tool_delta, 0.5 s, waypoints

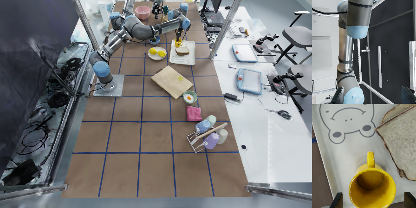R 249 919 1322, -1 100 0, -33 0 -94, 88. L 10 714 1464, 9 -42 -90, -4 -91 42, 84. Camera 1010, 0 87 49, 100 -1 0

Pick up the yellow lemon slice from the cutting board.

R610642501500500527499 L500500500500500500501
